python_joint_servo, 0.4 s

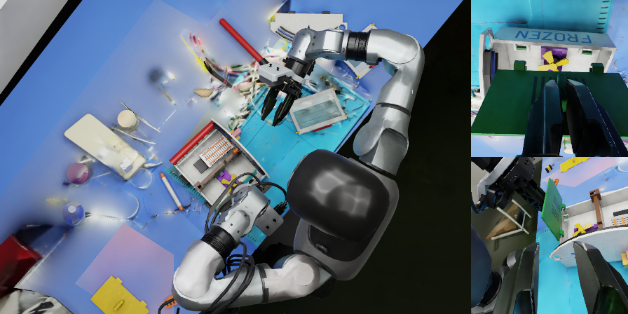R joints -44 -85 42 -6 78 17 72, 214 -111 189, -8 94 -32, 86 -10 -51, 26. L joints -113 61 -105 -48 16 2 -63, 180 54 118, 19 -9 -98, 21 98 -5, 6. Camera 130 154 1206, 10 -15 -98, -84 -55 0
right.servo_j([-0.776, -1.480, 0.736, -0.101, 1.367, 0.290, 1.262])
right.gripper.move(0.026)
left.servo_j([-1.981, 1.064, -1.826, -0.838, 0.274, 0.026, -1.107])
left.gripper.move(0.006)

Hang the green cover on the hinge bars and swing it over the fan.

left.servo_j([-1.919, 1.017, -1.827, -0.876, 0.363, 0.115, -1.191])
left.gripper.move(0.000)
